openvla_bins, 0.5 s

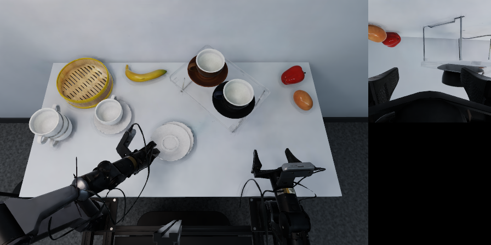R 291 103 753, -2 -76 64, -100 5 2, 100. L -102 106 812, 48 -18 86, -51 74 44, 0. Camera 881, 0 -37 -93

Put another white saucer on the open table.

128 128 128 128 128 128 255 117 141 131 135 133 125 0
